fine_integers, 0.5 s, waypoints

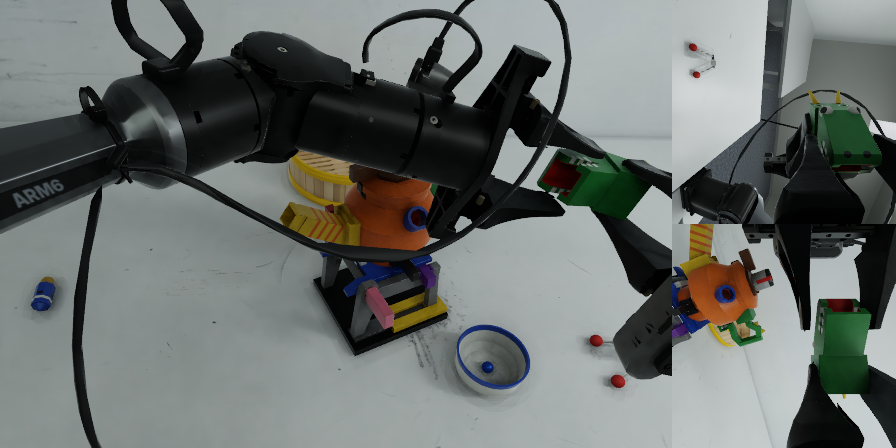R 296 -203 292, 92 39 0, 12 -28 95, 36. L 302 -152 306, 3 -96 -29, 11 -28 95, 46. Camera 14 19 515, 74 -1 -67, 0 -100 1
29568,-20259,29206,12708,13898,17048,3591,30173,-15218,30558,18562,1254,-492,4592

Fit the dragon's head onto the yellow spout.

29736,-20384,28971,12794,13911,16971,2444,30347,-15936,30487,18519,1341,-527,4664
